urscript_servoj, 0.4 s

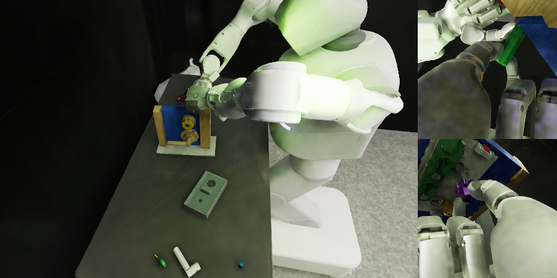R joints 113 -42 -54 90 57 7 -18, 483 -111 168, 19 98 -4, 12 2 99, 13, tips -47 -80 195, -46 -101 195, -29 -73 101, -9 -76 96, 11 -84 87. L joints 124 -24 -46 110 -34 -40 -20, 457 -64 241, 13 -65 -75, 99 13 6, 13, tips -41 85 192, -42 107 192, -23 80 98, -2 81 92, 15 86 84. Camera 364 727 826, 4 -70 -72, -100 -5 0
servoj([1.9723, -0.7379, -0.9510, 1.5738, 0.9967, 0.1251, -0.3140]) # right
rq_move(219) # right
set_thumb([-0.047, -0.080, 0.195]) # right
set_index([-0.046, -0.101, 0.195]) # right
set_middle([-0.029, -0.073, 0.101]) # right
set_ring([-0.009, -0.076, 0.096]) # right
set_little([0.011, -0.084, 0.087]) # right
servoj([2.1563, -0.4156, -0.8034, 1.9136, -0.5924, -0.6998, -0.3482]) # left
rq_move(220) # left
set_thumb([-0.041, 0.085, 0.192]) # left
set_index([-0.042, 0.107, 0.192]) # left
set_middle([-0.023, 0.080, 0.098]) # left
set_ring([-0.002, 0.081, 0.092]) # left
set_little([0.015, 0.086, 0.084]) # left

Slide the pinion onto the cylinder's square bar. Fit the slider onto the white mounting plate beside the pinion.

servoj([1.9679, -0.7262, -0.9449, 1.5750, 1.0041, 0.1164, -0.3076]) # right
rq_move(255) # right
set_index([-0.045, -0.101, 0.195]) # right
rq_move(255) # left
